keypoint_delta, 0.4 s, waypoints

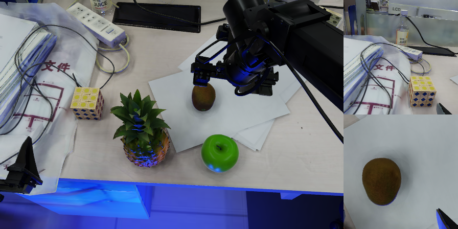R 107 502 342, -18 95 26, 98 19 -3, 87. L -294 448 193, 10 7 99, 99 -4 -10, 88. Camera 603, 0 88 48, 100 0 0

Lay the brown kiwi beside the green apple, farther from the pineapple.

R482504513494498496501505482 L500500500
